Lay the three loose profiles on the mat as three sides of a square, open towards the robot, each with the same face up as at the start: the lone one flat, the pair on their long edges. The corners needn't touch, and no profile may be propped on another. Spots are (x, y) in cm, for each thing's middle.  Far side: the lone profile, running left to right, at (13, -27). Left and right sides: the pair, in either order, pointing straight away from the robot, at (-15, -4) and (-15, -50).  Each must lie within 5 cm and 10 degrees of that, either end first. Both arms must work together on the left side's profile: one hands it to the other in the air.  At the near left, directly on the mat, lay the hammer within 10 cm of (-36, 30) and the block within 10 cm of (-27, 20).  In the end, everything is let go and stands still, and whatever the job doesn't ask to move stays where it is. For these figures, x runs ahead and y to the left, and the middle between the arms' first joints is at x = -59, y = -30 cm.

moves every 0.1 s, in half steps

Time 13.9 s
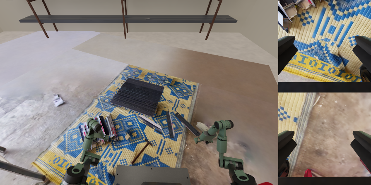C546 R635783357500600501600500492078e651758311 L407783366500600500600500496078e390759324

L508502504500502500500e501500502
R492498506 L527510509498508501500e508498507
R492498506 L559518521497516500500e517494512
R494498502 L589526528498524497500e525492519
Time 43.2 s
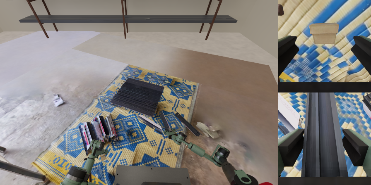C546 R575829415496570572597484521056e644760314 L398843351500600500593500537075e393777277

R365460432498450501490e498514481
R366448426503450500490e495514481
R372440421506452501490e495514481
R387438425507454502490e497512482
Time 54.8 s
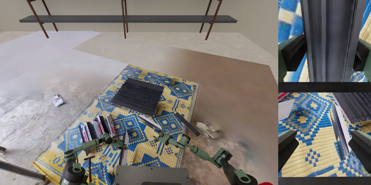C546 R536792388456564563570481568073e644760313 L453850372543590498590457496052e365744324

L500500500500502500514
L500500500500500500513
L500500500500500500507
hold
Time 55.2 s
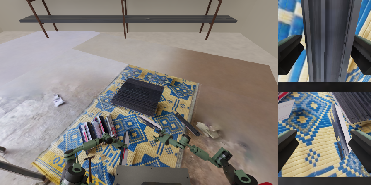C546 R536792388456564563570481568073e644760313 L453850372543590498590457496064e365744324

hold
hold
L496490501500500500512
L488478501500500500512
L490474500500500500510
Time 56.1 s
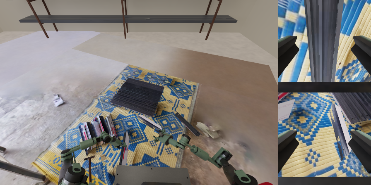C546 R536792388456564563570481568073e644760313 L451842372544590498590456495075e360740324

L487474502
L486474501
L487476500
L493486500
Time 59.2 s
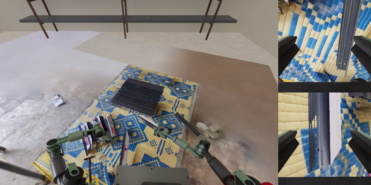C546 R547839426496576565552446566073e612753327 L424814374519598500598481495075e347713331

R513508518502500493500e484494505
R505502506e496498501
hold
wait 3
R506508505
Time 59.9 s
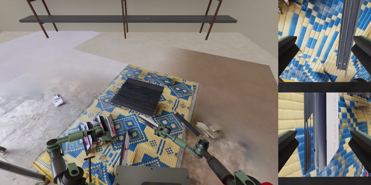C546 R549840428497575566551444566073e610752327 L424814374519598500598481495075e347713331

R514516509
R517520509
R514518509e493512485
R513518510e488512484
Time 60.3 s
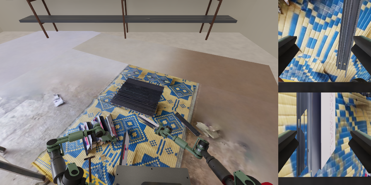C546 R552842431497575566550444566073e609753327 L424814374519598500598481495075e347713331

R507520510
R506522508
R504518509
R506516508
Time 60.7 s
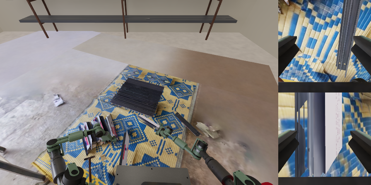C546 R554848432497576566550444566073e606754325 L424814374519598500598481495075e347713331

R506512508
R503512508
R502510506
R501504502500498500460
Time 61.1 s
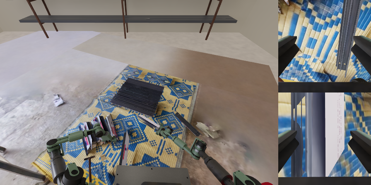C546 R555850434497575566550444566070e604753326 L424814374519598500598481495075e347713331

R498500501500498500460
R499502498500500500460e494504495
R500500500500500500460
R500500500500500500460
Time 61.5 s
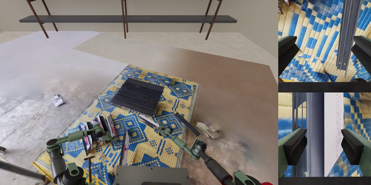C546 R554849435497575566549444566050e604753325 L424814374519598500598481495075e347713331

R500500500500500500460
R500488500
R500476500
R500472500500500500460
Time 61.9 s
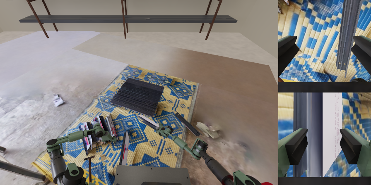C546 R554847434497576565549444567047e606754326 L424814374519598500598481495075e347713331

R503472500500500500460
R501482502500500500460
R501492504500502500460
hold
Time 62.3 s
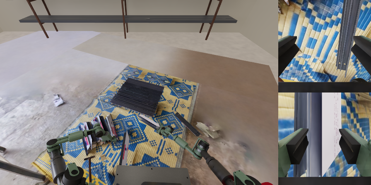C546 R555845433497576565550445567046e609754326 L424814374519598500598481495075e347713331

R501496502
hold
hold
hold
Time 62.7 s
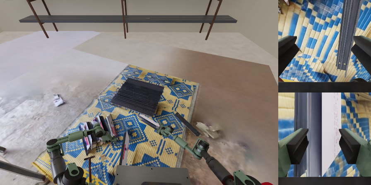C546 R555844433498576565550444567046e609754326 L424814374519598500598481495075e347713331

hold
R494500502499484498490
R488502504499468496490
R490502503499466496490
R490502503498466497490
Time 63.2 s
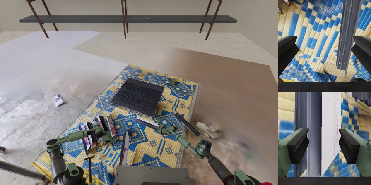C546 R552844434487576563536444575045e613753327 L424814374519598500598481495075e347713331

R490502503498464497490
R488500504498466497490
R488500504499466496490
R487500502498466497490e494494505
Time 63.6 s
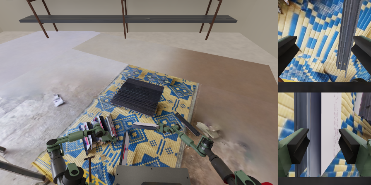C546 R549844435471578555508444583045e617751329 L424814374519598500598481495075e347713331

R496508501499482498490
R497512500
R499508498500500500515
R499502498499500498515
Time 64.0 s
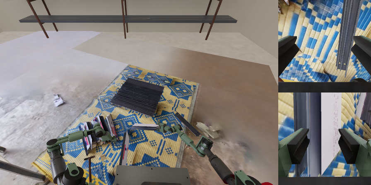C546 R549845435469578554505445583045e615751329 L424814374519598500598481495075e347713331

R499502498499498498514
R499502498500498500508
hold
hold
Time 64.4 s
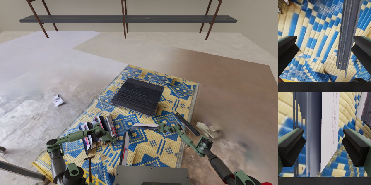C546 R548846435469578554504444583057e615751329 L424814374519598500598481495075e347713331

hold
R500490493500500500518
R500480487500500500518
R501478484500498500514
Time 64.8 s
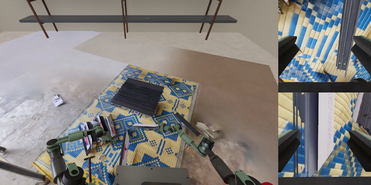C546 R547842435468578554504444583070e618751330 L424814374519598500598481495075e347713331

R503480485500500500505
R501478484
R501478484
R503480488e514510489
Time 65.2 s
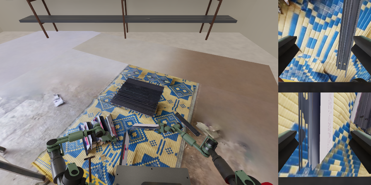C546 R547837431468578554504444583074e624751329 L424814374519598500598481495075e347713331

R502492493e503510490
hold
hold
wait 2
R528502504497506500500e514498502
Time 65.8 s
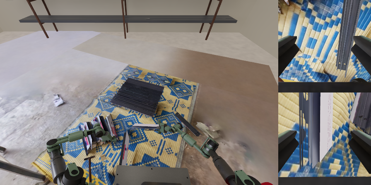C546 R548836430468578554504444583074e625752328 L424814374519598500598481495075e347713331

R601508514490522503500e555492503
R692514518482540509500e606482497
R766514509476556511500e649470487
R813506488472568513500e672454475
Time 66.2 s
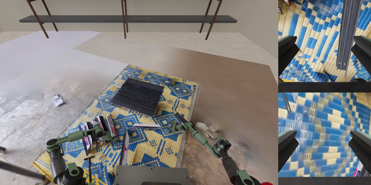C546 R584839433478583551531456584074e645749327 L424814374519598500598481495075e347713331

R826490466474572512500e677442458
R805478442476570511500e662434445
R770468433480562510500e641432441
R706468437485548507500e604442446
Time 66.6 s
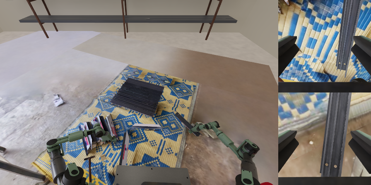C546 R652834420496591542577476560074e680735316 L424814374519598500598481495075e347713331

R625478456492530503500e561462464
R545490483498512501500e523484485
R509498496
hold
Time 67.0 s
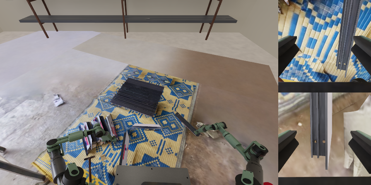C546 R663832415498592540582479553074e687731312 L424814374519598500598481495075e347713331

hold
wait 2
R499512498500500500496
R500524500
R499530498
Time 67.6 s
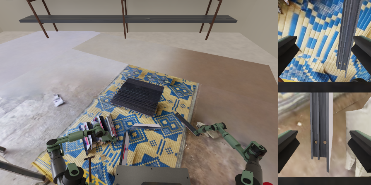C546 R662834416498592540582479552072e686732312 L424814374519598500598481495075e347713331

R500528497
R500528497e482526496
R500524497e484526495
R500524500
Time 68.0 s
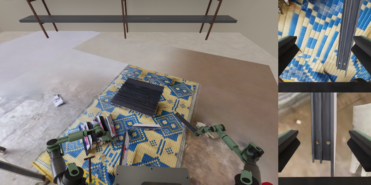C546 R663840415498592540582479553070e683736311 L424814374519598500598481495075e347713331

R504526502
R504528502
R504528502
R504526502
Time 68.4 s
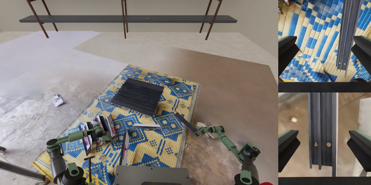C546 R664846416498592540582479553070e680739312 L424814374519598500598481495075e347713331

R502526503
R501520502
R504516502
R506516505
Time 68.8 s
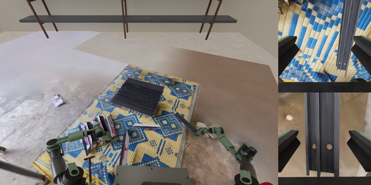C546 R665850416498592540582479553070e677741313 L424814374519598500598481495075e347713331

R506516505
R502510503
R500502500500498500460
R500500500500498500460
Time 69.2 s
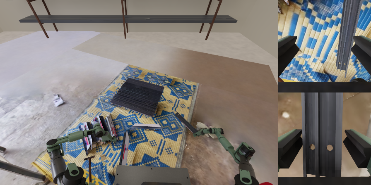C546 R665852416498592539582479553058e675742313 L424814374519598500598481495075e347713331

R500500500500500500460
R502500499499500498460e497504500
R502496499500502500460
R500498500500500500460
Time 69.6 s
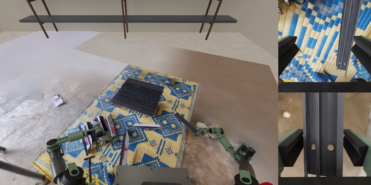C546 R665852416498592539582479554056e675742313 L424814374519598500598481495075e347713331

R495488496
R491478494
R491474494
R492472496
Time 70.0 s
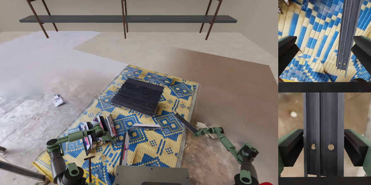C546 R664849414498592538582479554056e678741311 L424814374519598500598481495075e347713331

R494474495
R495480496
R497490500
hold
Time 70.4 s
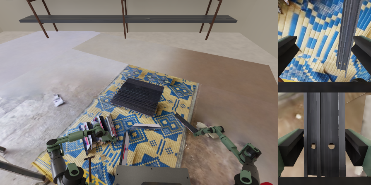C546 R663845413499592538582479554055e681739310 L424814374519598500598481495075e347713331

hold
hold
R495500496e500500500
R480504487497502502490e497502500
R461510475492502503490e494506502
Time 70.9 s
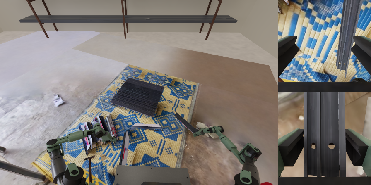C546 R660845412498593538583480552055e681739310 L424814374519598500598481495075e347713331

R445512464490504503490e493506500
R429514453490504503490e490510500
R424512443488506501490e492510499
R420508438487508500490e488510501
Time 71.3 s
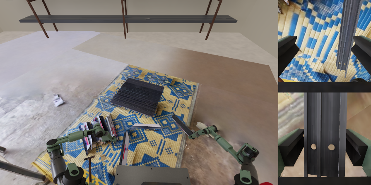C546 R644846403498595530587487548055e678741311 L424814374519598500598481495075e347713331

R425508434489508498490e487512500
R429502433492510496490e489514498
R435498434494512495490e488514497
R440494438496512495490e486514498
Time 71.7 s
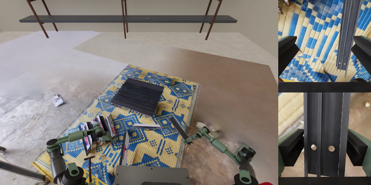C546 R631847390502597525590488541055e676743311 L424814374519598500598481495075e347713331

R448490444499514496490e489512498
R457486450502514496490e489510498
R461484459505512496490e490510497
R469484466505512496490e489510498
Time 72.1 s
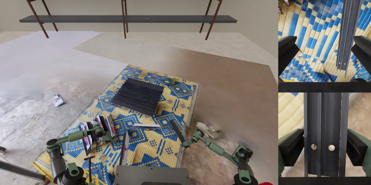C546 R620844378508596526594484530055e673746311 L424814374519598500598481495075e347713331

R475486474505510496490e490508500
R483490481503506498490e493506500
R489494488503504500490e497502500
R496496495e500500500
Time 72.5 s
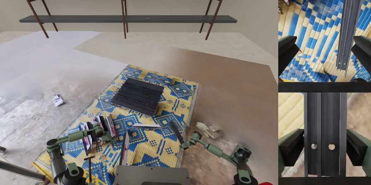C546 R616842374510596528595483525055e672747311 L424814374519598500598481495075e347713331

hold
hold
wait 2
R488504491497502500490e490506503
R459514469493508500490e467518510
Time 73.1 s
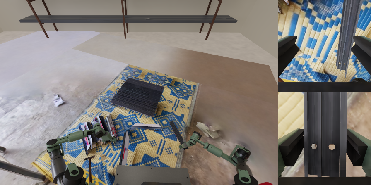C546 R614842373511596527596483523055e669749311 L424814374519598500598481495075e347713331

R422522441490516500490e439532516
R394522417487520500490e413542518
R381516402486522498490e395546514
R375508392486522495490e383546511
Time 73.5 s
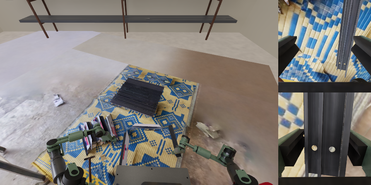C546 R596846358515597517598484508054e655756314 L424814374519598500598481495075e347713331

R387498395488520494490e386538506
R404490407492518493490e397528500
R426486426495514494490e416520499
R455490454498508497490e448512497
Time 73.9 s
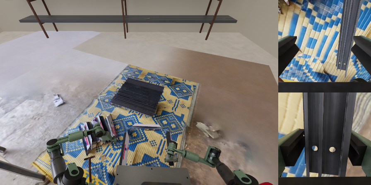C546 R574845336521598507598479496054e632763314 L424814374519598500598481495075e347713331

R481496482e480504497
R496500498
hold
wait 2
R502512499
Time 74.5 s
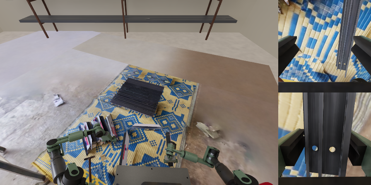C546 R573845335521597507598479495054e630763314 L424814374519598500598481495075e347713331

R500524500
R499528498
R499528498e492518473
R502516499e494518472
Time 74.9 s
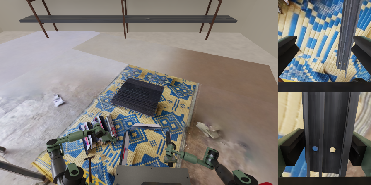C546 R574850336522597508597479494054e630765311 L424814374519598500598481495075e347713331

R502506499500500500514
R499502498500500500514
R499500498500500500514
R499500498500500500508
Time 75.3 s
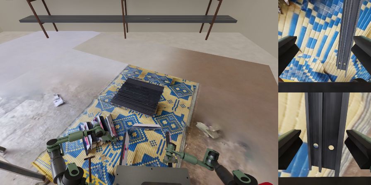C546 R573850336522597508598479494065e629766310 L424814374519598500598481495075e347713331

R500500500
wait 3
R497488500500500500510
R496478501500500500510
R494474502500500500508
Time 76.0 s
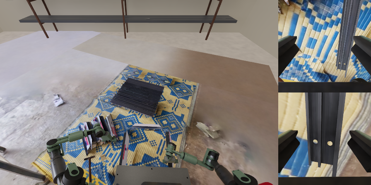C546 R573848335522597507597478494072e629766310 L424814374519598500598481495075e347713331

R493472500
R493472500
R497484500
R497486500e494504495
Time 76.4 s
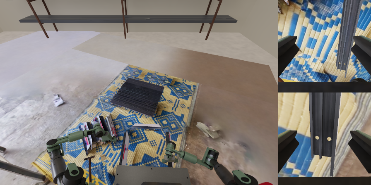C546 R572843336522597508598479494073e628765312 L424814374519598500598481495075e347713331

R496476501e492502499
R494474499
R493474500
R493472500
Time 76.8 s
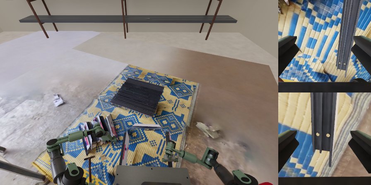C546 R571838335522597507597478494073e627765312 L424814374519598500598481495075e347713331

R496484501
hold
hold
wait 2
R513488500497500502500e517496502
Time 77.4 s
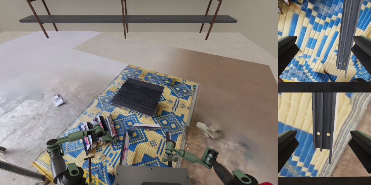C546 R570836336522597507598479494073e626764313 L424814374519598500598481495075e347713331

R542456499493502510500e556490505
R576422497492504516500e598480501
R594402499495502516500e614470498
R598410496498498511500e609468495
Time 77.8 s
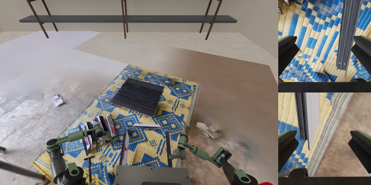C546 R585818336511599503599490494073e645760313 L424814374519598500598481495075e347713331

R572438496499498506500e574476494
R533476500e530488497
R507496502
hold
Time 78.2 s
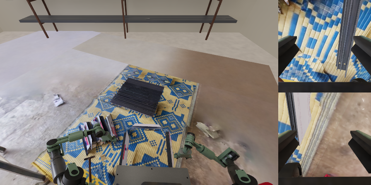C546 R592813335509600503599491494073e653757313 L424814374519598500598481495075e347713331

hold
hold
hold
hold
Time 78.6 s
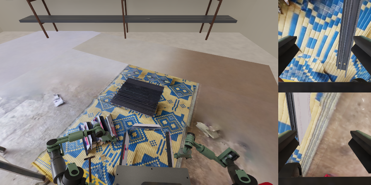C546 R592813335509600503599491494073e653757313 L424814374519598500598481495075e347713331

hold
hold
hold
hold
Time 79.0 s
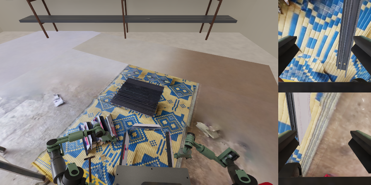C546 R592813335509600503599491494073e653757313 L424814374519598500598481495075e347713331

hold
hold
hold
hold
